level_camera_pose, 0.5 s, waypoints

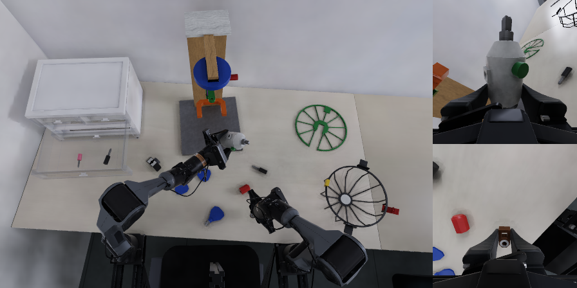R 175 1041 136, -3 100 2, 44 3 -90, 22. L 59 908 383, 70 23 67, 39 67 -64, 58. Camera 1088, 2 93 37, 100 -2 0
R544760284497600502544503410022 L515727346570523567539567436058

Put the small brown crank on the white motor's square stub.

R535726310460589523563545436000 L515727346570523567539567436017
